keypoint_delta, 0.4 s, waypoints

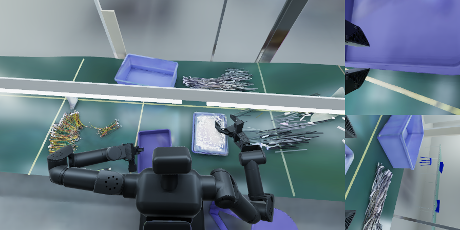R 326 1071 584, -37 30 88, 92 -5 40, 108. L -250 1256 416, 10 93 35, -98 14 -10, 39. Camera 1345, -1 87 49, 100 1 0

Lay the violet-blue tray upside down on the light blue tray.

R500500500 L491509499495502499504500500
